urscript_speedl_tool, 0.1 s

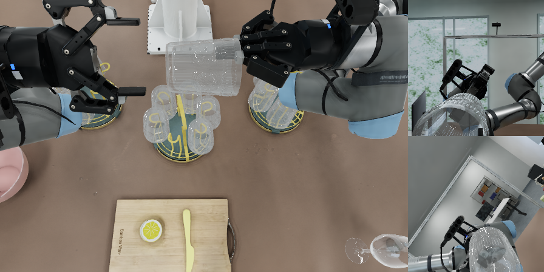R -62 281 235, 100 1 5, 3 82 -57, 87. L 49 298 273, -99 0 -12, -12 0 99, 7. Camera 815, 6 91 41, 100 -7 0

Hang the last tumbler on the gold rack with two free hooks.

speedl(in_tool([-0.027, 0.029, 0.046, 0.00, 0.00, 0.00]), a=5) # right
rq_move(1) # right
speedl(in_tool([0.000, 0.000, 0.000, 0.00, 0.00, 0.00]), a=5) # left
rq_move(255) # left
